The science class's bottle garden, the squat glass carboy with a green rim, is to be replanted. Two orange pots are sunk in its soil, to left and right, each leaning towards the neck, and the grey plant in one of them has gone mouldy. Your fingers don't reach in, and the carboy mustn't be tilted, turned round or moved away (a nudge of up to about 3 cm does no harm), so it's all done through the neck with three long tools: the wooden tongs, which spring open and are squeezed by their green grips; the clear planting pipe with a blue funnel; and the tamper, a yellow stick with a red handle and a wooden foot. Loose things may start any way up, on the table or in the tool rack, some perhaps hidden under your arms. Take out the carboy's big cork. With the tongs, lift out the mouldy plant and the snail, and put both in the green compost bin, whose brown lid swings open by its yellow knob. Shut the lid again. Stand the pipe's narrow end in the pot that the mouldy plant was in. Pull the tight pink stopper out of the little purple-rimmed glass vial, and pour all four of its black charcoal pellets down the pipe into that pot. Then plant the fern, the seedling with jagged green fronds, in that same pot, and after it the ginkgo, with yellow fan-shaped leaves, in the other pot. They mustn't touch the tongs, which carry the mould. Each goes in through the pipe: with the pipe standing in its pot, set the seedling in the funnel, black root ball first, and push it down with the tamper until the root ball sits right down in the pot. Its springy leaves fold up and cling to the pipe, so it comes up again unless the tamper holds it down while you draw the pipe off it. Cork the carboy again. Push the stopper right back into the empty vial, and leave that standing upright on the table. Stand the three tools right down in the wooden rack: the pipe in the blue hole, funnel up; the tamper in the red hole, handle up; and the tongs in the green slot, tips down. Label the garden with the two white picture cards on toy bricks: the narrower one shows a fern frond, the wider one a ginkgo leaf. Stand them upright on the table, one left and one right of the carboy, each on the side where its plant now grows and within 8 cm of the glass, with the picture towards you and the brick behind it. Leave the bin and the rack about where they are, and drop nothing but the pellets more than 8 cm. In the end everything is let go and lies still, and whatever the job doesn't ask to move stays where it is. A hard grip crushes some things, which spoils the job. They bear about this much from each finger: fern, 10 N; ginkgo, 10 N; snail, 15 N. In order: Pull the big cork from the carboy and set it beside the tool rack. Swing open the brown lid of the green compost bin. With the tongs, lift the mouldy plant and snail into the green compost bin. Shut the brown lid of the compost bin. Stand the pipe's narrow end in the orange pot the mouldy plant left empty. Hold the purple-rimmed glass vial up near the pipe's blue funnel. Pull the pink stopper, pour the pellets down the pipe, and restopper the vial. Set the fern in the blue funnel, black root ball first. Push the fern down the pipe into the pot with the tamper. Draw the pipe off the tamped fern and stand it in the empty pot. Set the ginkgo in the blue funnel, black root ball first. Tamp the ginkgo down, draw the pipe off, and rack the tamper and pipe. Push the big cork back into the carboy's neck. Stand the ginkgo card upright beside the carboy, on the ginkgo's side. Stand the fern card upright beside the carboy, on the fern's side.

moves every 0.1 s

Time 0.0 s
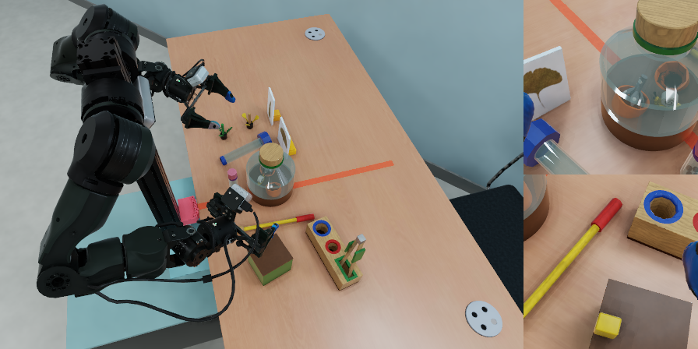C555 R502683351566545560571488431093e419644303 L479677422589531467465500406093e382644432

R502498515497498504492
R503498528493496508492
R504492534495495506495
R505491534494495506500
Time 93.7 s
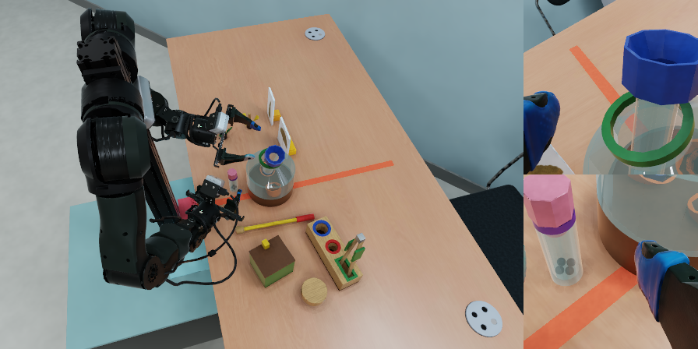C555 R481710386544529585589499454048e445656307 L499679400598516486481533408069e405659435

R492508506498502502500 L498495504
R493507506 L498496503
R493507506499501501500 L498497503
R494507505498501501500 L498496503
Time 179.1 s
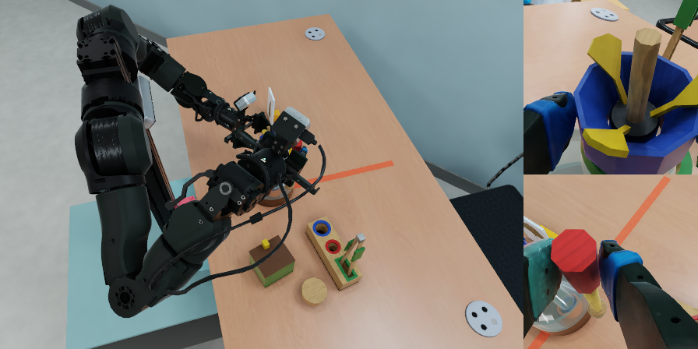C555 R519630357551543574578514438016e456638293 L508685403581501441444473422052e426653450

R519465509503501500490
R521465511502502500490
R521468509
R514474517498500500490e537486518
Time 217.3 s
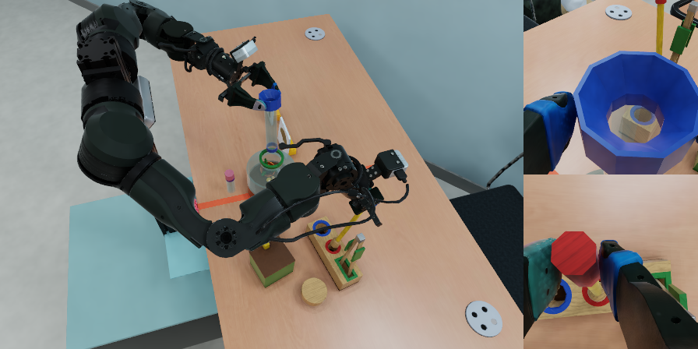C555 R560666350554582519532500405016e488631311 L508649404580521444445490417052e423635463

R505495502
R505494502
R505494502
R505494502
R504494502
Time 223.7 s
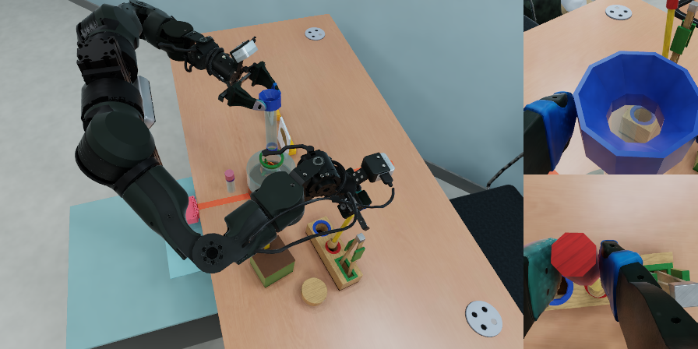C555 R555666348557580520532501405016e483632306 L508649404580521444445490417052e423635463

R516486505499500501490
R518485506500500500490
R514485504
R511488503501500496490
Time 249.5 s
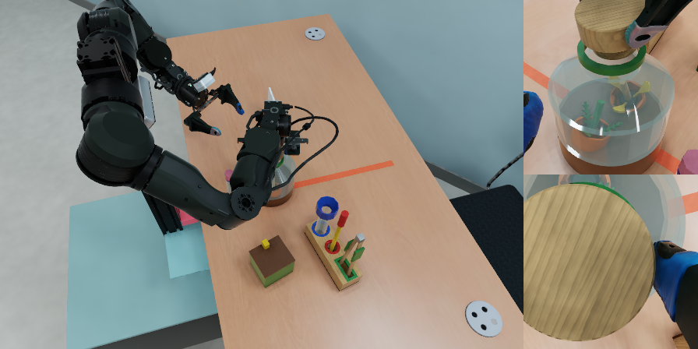C555 R508688399500593537600500499062e490640329 L482679415578520441440500420084e410629464

R500503505
R499503503e496507504
R499502502e496507502
R499503501504501500490
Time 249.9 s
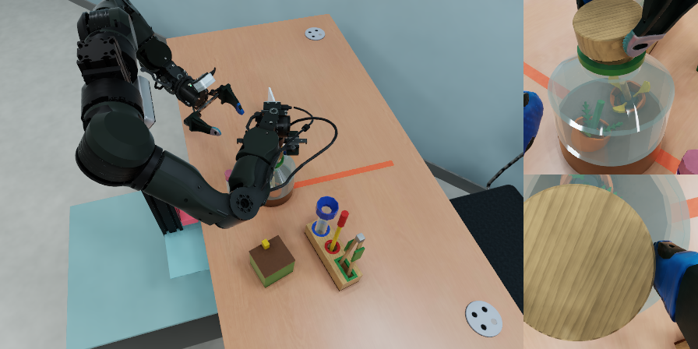C555 R508689400500593538600500500062e489642330 L482679415578520441440500420084e410629464

R500505500506500500490
R499505499505500501490
R499506499505500500490
R500506499506501500490
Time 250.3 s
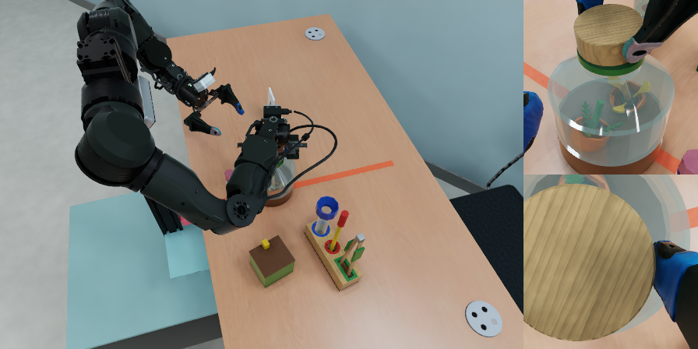C555 R508691400501590543600499500062e488643328 L482679415578520441440500420084e410629464

R499506499507501500490
R499504499504500500490
R499503499
R500502499
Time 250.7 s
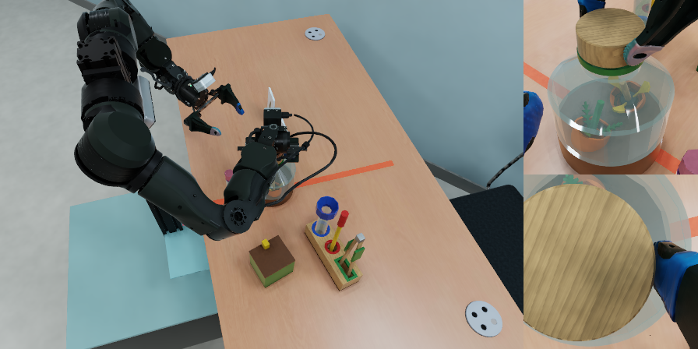C555 R508692400501587549600499500062e486644325 L482679415578520441440500420084e410629464

R500502499
R500502499
R500502499
R500502499
hold
R500502499
R500502499
R500502499
R500502499
hold
R500502499499500500520 L512505507505501506468
R500502499499500500520 L524511514510502512468
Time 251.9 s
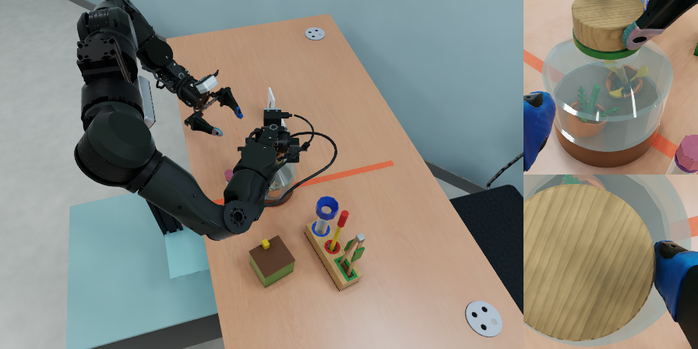C555 R508693399501587549600499500070e486644325 L483682416575529441439498421064e411630464

R499501499499500500517 L534508519513501512480
R499498501 L535508519513501512500
R500484495 L530507516511502511500
R500471489 L528505515509501509500
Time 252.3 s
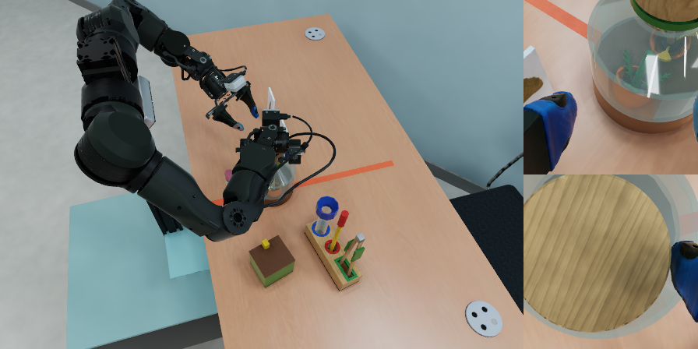C555 R507691398499588547600501501080e486644324 L494687423566552446437500422053e417633464

R503464486 L524505513508501508500
R506471486504502498500 L527506514510501510500
R504480486505503498500 L531509517512501513500
R506491479507506498500 L535508518512501513500
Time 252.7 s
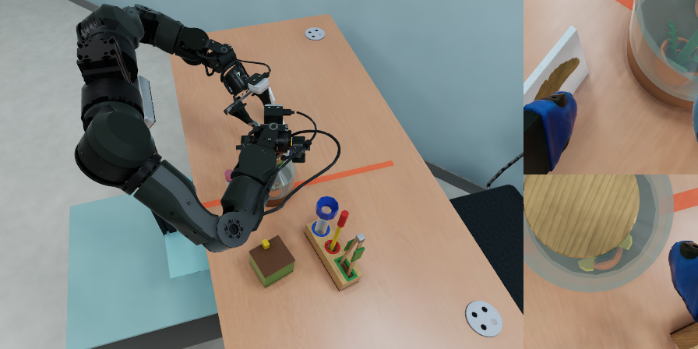C555 R509681392503586552600499497080e485640316 L505691429554570454435500424053e427638461

R505497476511508499500 L535509519512501513500
R506505467512511499500 L534510520512502514500
R507508465513512498500 L533510520513502514500
R506510463513512498500 L522505513508500508500
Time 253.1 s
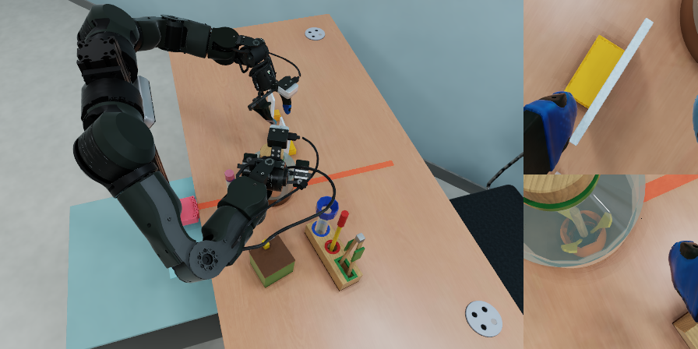C555 R512682382512576564599498484080e477638304 L515695435539585464433499426053e443640456

R505509464514512499500 L509500506503499502500
R505509462513512499500 L501500503
R507511461513512499500 L500500502
R505508473506507499500 Le502492504
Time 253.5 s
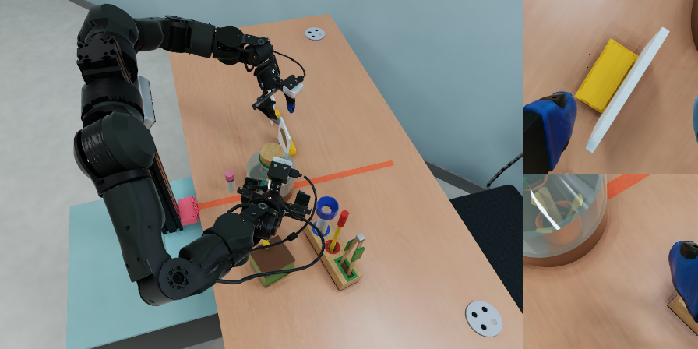C555 R514686367526560576594501467080e466633294 L518695435537586466433500426053e446640455

R503507473505506499500 Le502491504
R503503470511508497500 L501499504
R503508467507508498500 L501498502
R498508467505505498500
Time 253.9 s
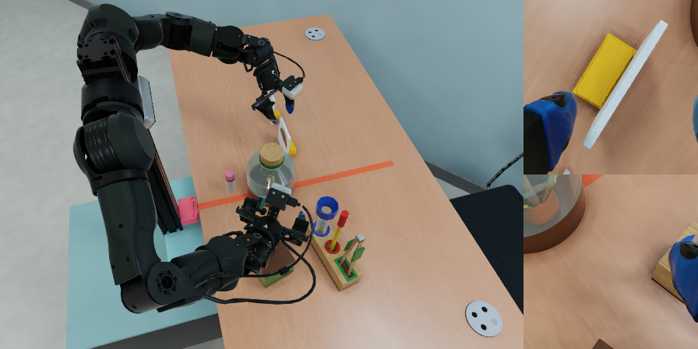C555 R515687357534549580591502459080e463630291 L517696436537587467433500426053e447638456

R496501467508504496500
R495504462506504497500
R496505474503503499500
R495503480501502499500
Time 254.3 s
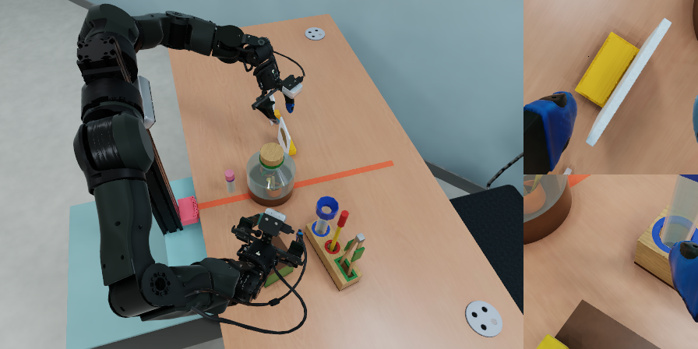C555 R514688347540540583590502456080e461627289 L517696436537587467433500425053e447638456

R495500482502500498500
R495501481501500498500
R496501484501501498500
R496500488
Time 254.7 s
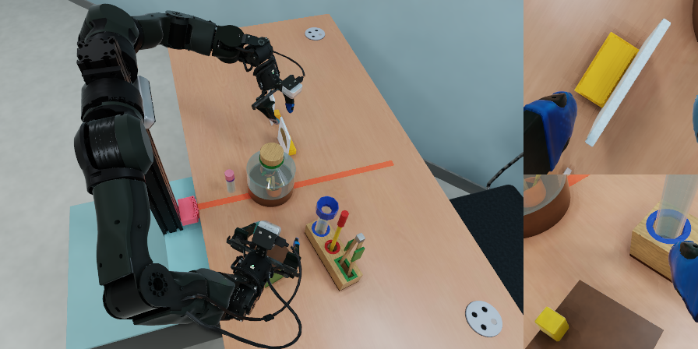C555 R511687341541535584590501456080e460626288 L517696436537587467433500425053e447638456

R497501490500500499500
R498500490
R498501490501500499500
R497500491
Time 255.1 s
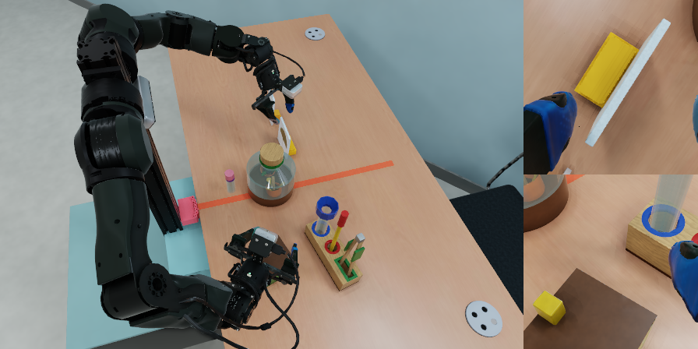C555 R511687338542533585590500456080e459625288 L517696436537587467433500425053e447638456

R498501492
R498500496
R500500496
R500500498
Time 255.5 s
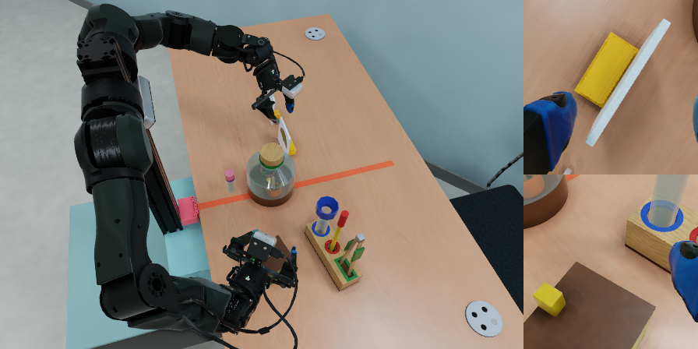C555 R510687337542533585590500456080e459625288 L517696436537587467433500425053e447638456

hold
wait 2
L502510499
L504520498
L502525497
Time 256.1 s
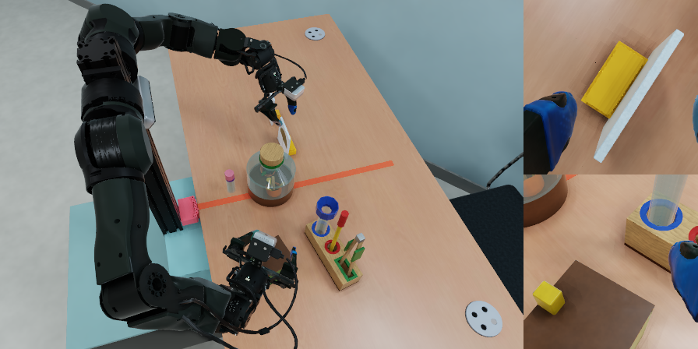C555 R510687337542533585590500456080e459625288 L519697436539586467434501425053e448639455

L500523497
L499520498
L499513499
L498511498
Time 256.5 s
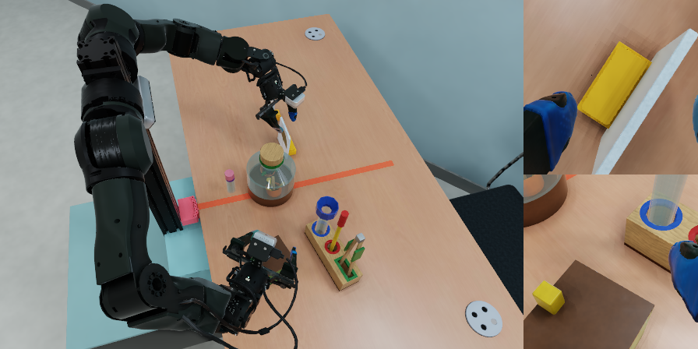C555 R510687337542533585590500456080e459625288 L520704435539586467434501425053e450641452

L499510498
L499512497
L498512497
L498511497
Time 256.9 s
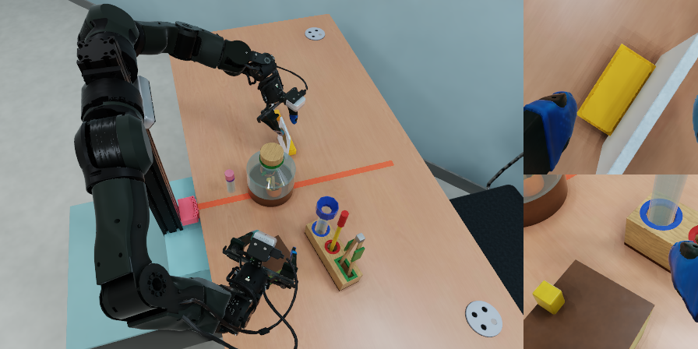C555 R510687337542533585590500456080e459625288 L521707435539586467434501425053e452642451

L498511498
L498509498
L497506498499500501460
L497504498499500501460
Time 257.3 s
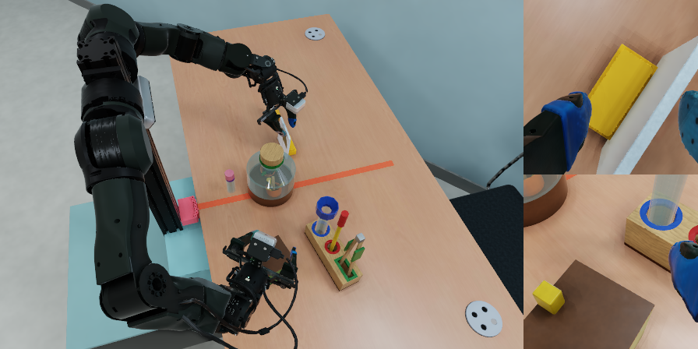C555 R510687337542533585590500456080e459625288 L521709435539586467434501425039e452643449

L498503498500500501461
L498503498500500501480
L498503498
L499502498
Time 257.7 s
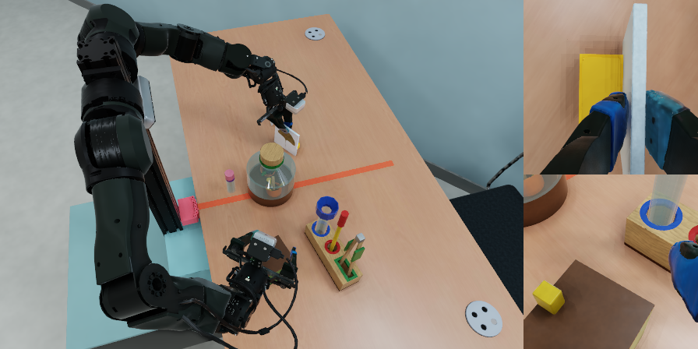C555 R510687337542533585590500456080e459625288 L521709435539586467434500425005e452643449

L499502499
L498502499
L498502500
L499501500
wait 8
L499481499
L500462499
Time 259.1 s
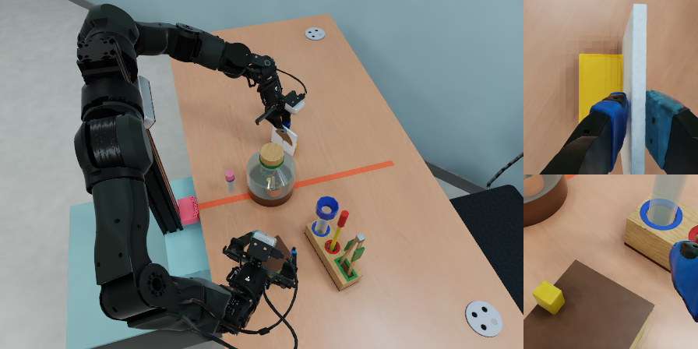C555 R510687337542533585590500456080e459625288 L519709434536588467434499425005e452643450

L508442498498501497496
L515432497497501495496
L518427496497501495496
L516429496497501496496
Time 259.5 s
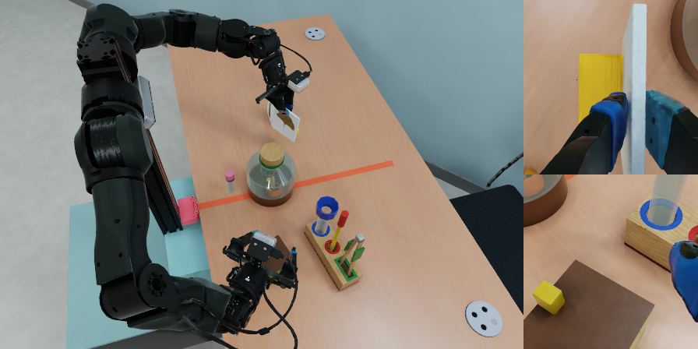C555 R510687337542533585590500456080e459625288 L519689433533587464432495427005e450636456

L515430493497501495496
L514430491498501495496
L510444480498504496496
L509457471499507496496
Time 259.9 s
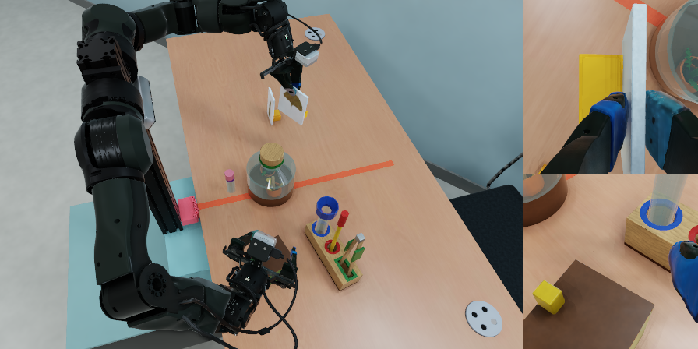C555 R510687337542533585590500456080e459625288 L523666429533586461430494429005e454628457

L504475461499509497496
L502486461500509498496
L501491462500509499496
L502492475499506498496
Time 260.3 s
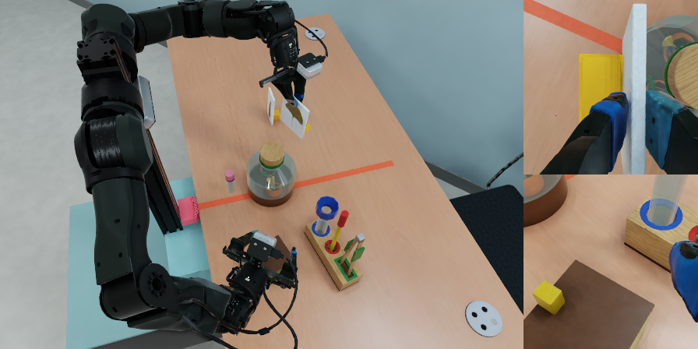C555 R510687337542533585590500456080e459625288 L523661412526586456421493440005e460628452

L501493475499506498496
L501495470500507498496
L500495460500509498496
L501494472500506498496
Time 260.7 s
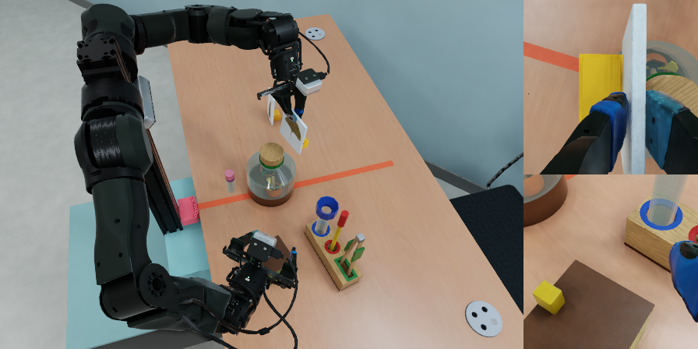C555 R510687337542533585590500456080e459625288 L522662400520586453415492449005e464628447

L502495474500506498496
L502496470500507498496
L501496461500509498496
L502495474500505498496
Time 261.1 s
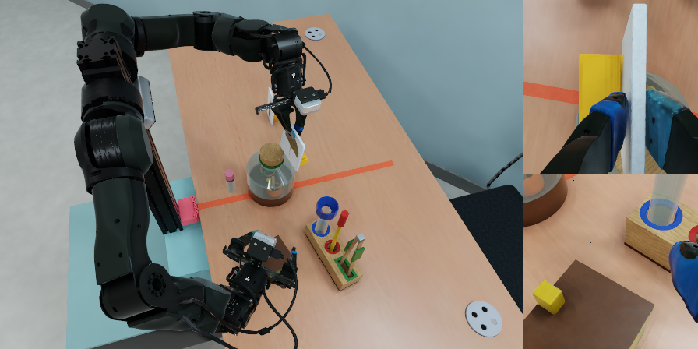C555 R510687337542533585590500456080e459625288 L520663388515587452409493458005e469628441

L502496475500505498496
L502498471500506498496
L500499461499509499496
L501497473499506499496
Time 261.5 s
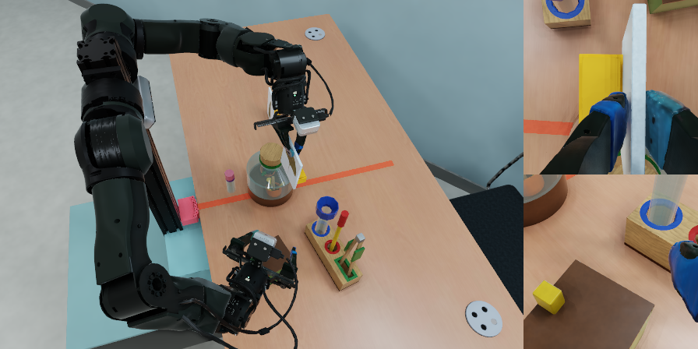C555 R510687337542533585590500456080e459625288 L519664376510587452406493468005e472629433

L500505480500504498496
L499513479500504497496
L495516474499505498496
L493523482499503499496
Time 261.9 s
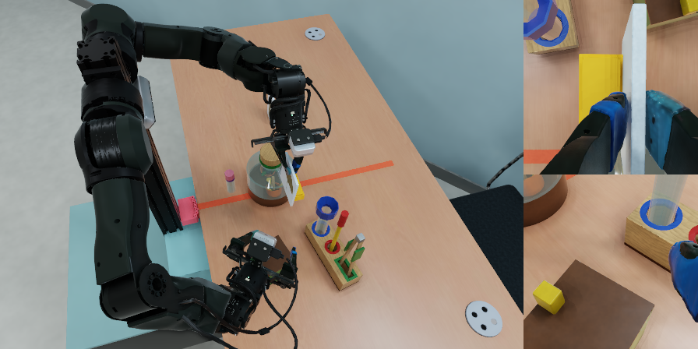C555 R510687337542533585590500456080e459625288 L518670368509587452404495474005e473631428

L494528491499501498496
L492533495
L495520496498499498496e492517499
L496520498e491518500
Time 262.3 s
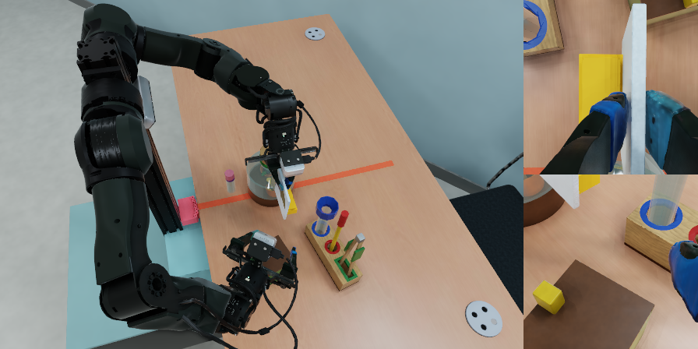C555 R510687337542533585590500456080e459625288 L515682366508588453403496475005e471637427

L496524498498498497496
L494530499
L496522501
L499517500
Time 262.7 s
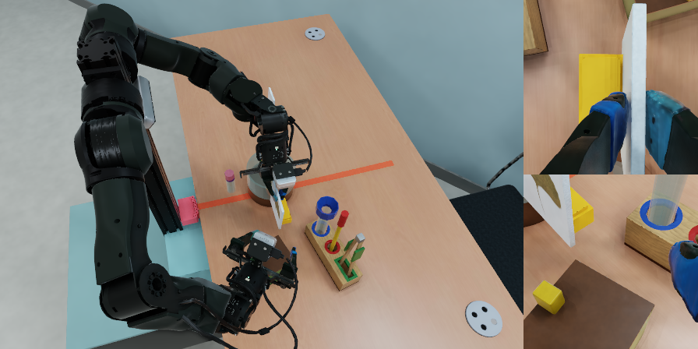C555 R510687337542533585590500456080e459625288 L512693365510587452403498475005e467644426

L501515501498498498496e492511498
L500515501e492512497
L500510498
L503506499
